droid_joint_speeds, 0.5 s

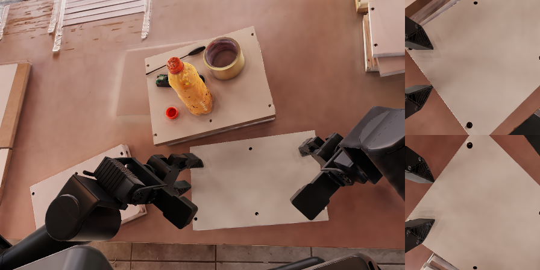R joints 4 -104 39 -136 12 16 24, 288 -320 70, 30 19 -93, 81 46 35, 55. L joints -43 33 -75 -119 -46 23 -75, 350 -40 72, 19 -30 -93, -55 76 -36, 53. Camera 76 -241 902, 39 17 -90, -24 -93 -28

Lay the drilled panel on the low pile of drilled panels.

[0.04, 0.18, -0.10, -0.08, 0.13, 0.13, 0.22, 0.50, 0.05, 0.17, 0.05, -0.11, 0.04, -0.01, 0.04, 0.50]
